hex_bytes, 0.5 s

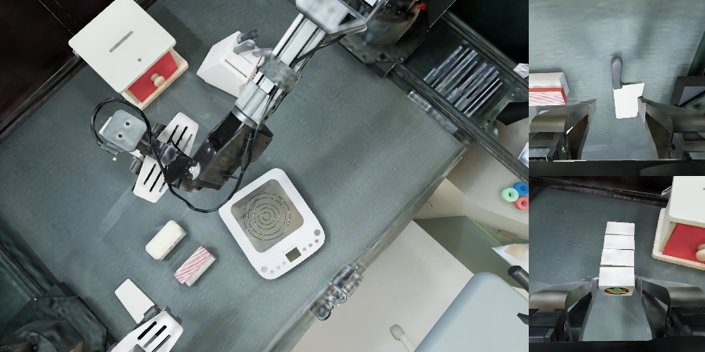R -232 611 151, -68 64 35, 46 1 89, 37. L -215 637 -164, -13 98 13, -71 0 -70, 45. Camera 710, -1 99 16, 100 1 0

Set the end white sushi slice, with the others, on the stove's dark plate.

6177B95AC9257ED712FFF800800800800800800415
